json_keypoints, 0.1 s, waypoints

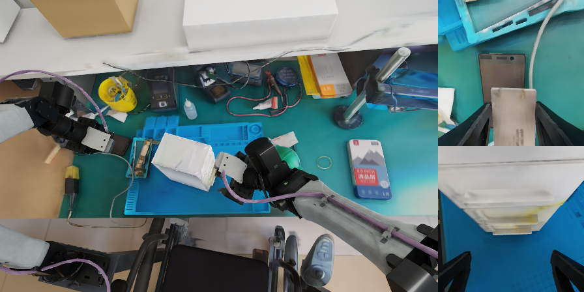R 299 20 71, 9 73 -67, 99 -15 -3, 76. L 351 435 72, 12 -14 -98, -98 13 -14, 42. Camera 141 -45 698, 37 15 -92, 17 -98 -9
{"right": {"points": [288.1, -68.6, 152.0, 251.5, 26.6, 72.7, 346.2, 12.5, 69.9]}, "left": {"points": [336.7, 451.2, 190.0, 320.7, 438.5, 67.8, 381.7, 430.8, 76.4]}}

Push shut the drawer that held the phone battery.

{"right": {"points": [289.7, -73.2, 156.8, 254.2, 29.8, 87.4, 349.0, 17.8, 86.8]}, "left": {"points": [335.3, 450.9, 192.7, 324.9, 437.3, 71.1, 375.9, 431.0, 78.5]}}
